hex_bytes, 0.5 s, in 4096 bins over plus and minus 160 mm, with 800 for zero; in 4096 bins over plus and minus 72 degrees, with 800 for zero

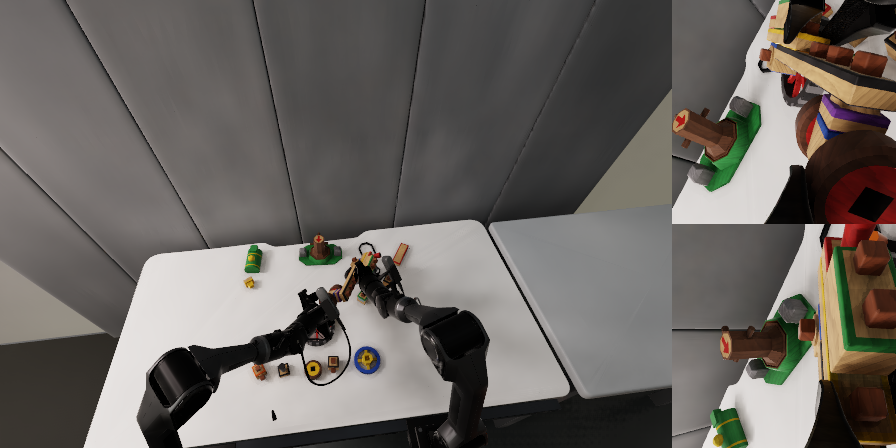R 56 877 541, -26 59 76, 42 78 -47, 31. L -47 856 435, 41 54 74, 53 52 -67, 51. Camera 1007, -2 76 65, 100 3 0

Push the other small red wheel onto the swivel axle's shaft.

800800800800800800FFF7FD80481E800800800E39
